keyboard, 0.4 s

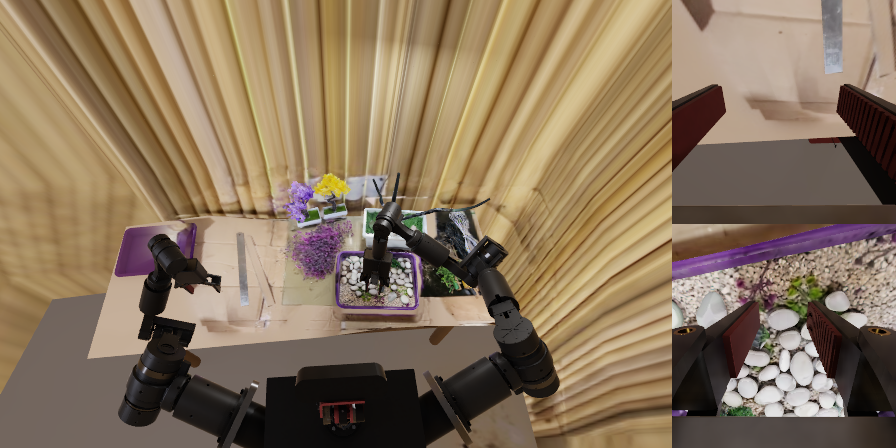R 117 1307 507, -2 99 -16, -98 2 21, 40. L -480 1212 470, 3 100 1, 100 -3 4, 86. Camera 1385, -2 85 52, 100 2 0

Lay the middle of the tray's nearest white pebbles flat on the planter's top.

R> f2 q4 j1 z6
